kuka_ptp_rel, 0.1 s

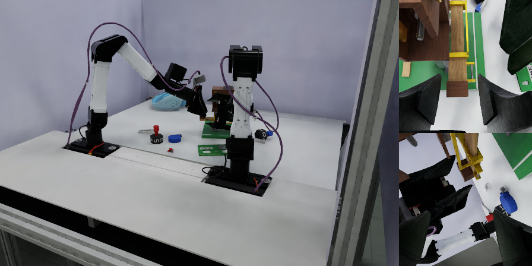R joints 19 81 21 36 -34 92, 276 -78 123, 54 77 -34, -41 -11 -91, 90. L joints -36 100 53 19 31 15, 328 -30 107, 32 -87 -39, -94 -34 0, 52. Camera -878 -591 513, 84 41 -36, 44 -90 0

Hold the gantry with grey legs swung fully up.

R: PTP_REL {A1 0.23, A2 -1.41, A3 0.83, A4 -3.75, A5 2.33, A6 -5.02}
R: GRIP(49.2)
L: PTP_REL {A1 0.51, A2 -0.94, A3 -0.33, A4 -0.45, A5 0.44, A6 0.10}
L: GRIP(52.4)
